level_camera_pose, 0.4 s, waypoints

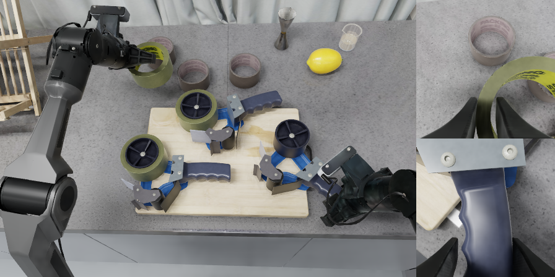R 218 665 211, -22 94 27, 81 2 58, 42. L -219 572 527, 11 80 58, 98 0 -19, 15. Camera 722, -6 88 47, 100 7 0
R554666303478594527581502558042 L445643382511580558598500481015

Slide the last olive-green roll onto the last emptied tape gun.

R554666303478594527581502558025 L459642375518580557596499471000
